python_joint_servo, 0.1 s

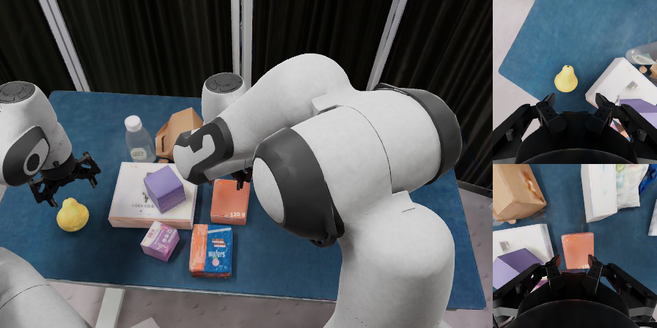R joints 25 14 8 -133 0 148 -10, 435 41 103, -1 4 -100, -4 -100 -4, 60. L joints -31 -23 59 -162 35 144 -93, 333 375 131, 0 0 -100, 69 -73 0, 85. Camera -150 -105 1007, 58 9 -81, 15 -99 -1
right.servo_j([0.437, 0.249, 0.140, -2.330, 0.001, 2.591, -0.173])
right.gripper.move(0.060)
left.servo_j([-0.546, -0.402, 1.021, -2.827, 0.612, 2.515, -1.617])
left.gripper.move(0.085)

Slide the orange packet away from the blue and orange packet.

right.servo_j([0.443, 0.279, 0.138, -2.322, -0.027, 2.608, -0.190])
left.servo_j([-0.563, -0.362, 1.076, -2.832, 0.615, 2.563, -1.571])
